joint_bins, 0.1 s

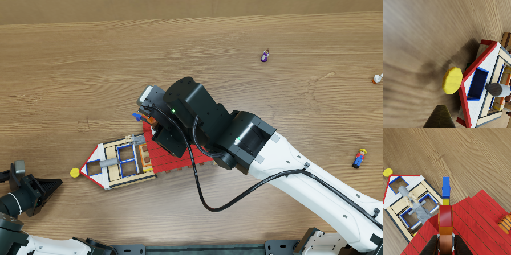R joints 50 90 85 -40 -7 -7, 271 98 272, 35 61 -71, 86 -51 0, 12. L joints 66 108 52 -62 46 37, 194 383 52, 53 -59 -61, 39 -47 79, 0. Camera 34 36 906, 34 -1 -94, -3 -100 0

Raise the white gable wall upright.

128 128 128 128 128 128 32 127 129 127 131 130 126 0
